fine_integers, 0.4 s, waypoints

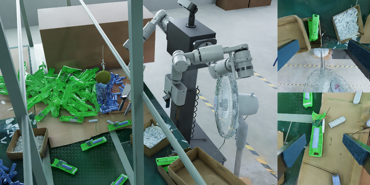R 486 58 86, 54 27 -79, 20 -96 -19, 71. L 346 487 365, 3 0 -100, 3 -100 1, 94. Camera 912 1537 1289, -28 -78 -56, -94 34 0
48604,5797,8613,-27578,-2054,-8688,7148,34581,48720,36530,31357,426,453,9400

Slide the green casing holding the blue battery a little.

52544,-3046,10953,-27330,-6089,-8702,7208,34600,48698,36558,31363,435,472,9400
